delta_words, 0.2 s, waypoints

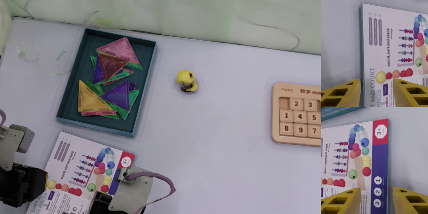R -84 758 100, -15 82 55, 91 33 -24, 34. L -240 759 149, 43 85 30, 89 -35 -28, 34. Camera 817, 0 94 35, 100 0 0

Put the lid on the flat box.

R tipaway 0 open 1 L tipaway 0 open 1
